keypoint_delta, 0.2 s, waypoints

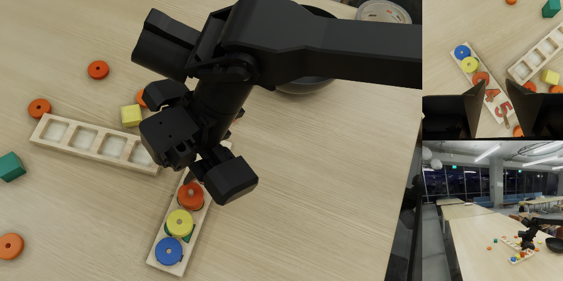R -45 489 202, -36 90 -24, -56 -1 83, 37. Camera 549, -1 89 45, 100 1 0

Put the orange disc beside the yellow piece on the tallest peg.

R500502505492499501497499514
